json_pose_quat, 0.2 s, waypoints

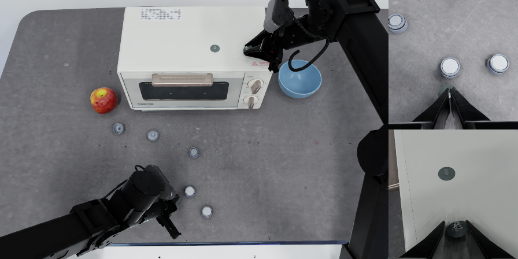R 486 -114 213, 23 73 -65, 95 -31 -1, 22. L 184 71 44, 36 -52 -77, -82 -57 -1, 3. Camera 5 23 779, 44 0 -90, -2 -100 -1
{"right": {"position": [0.486, -0.114, 0.213], "rotation": [0.250, -0.736, -0.532, -0.335], "gripper": 0.022}, "left": {"position": [0.184, 0.071, 0.044], "rotation": [0.155, 0.833, -0.438, 0.300], "gripper": 0.003}}

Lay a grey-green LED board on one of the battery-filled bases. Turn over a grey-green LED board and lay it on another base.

{"right": {"gripper": 0.018}, "left": {"position": [0.188, 0.066, 0.053], "rotation": [0.165, 0.828, -0.434, 0.316], "gripper": 0.000}}
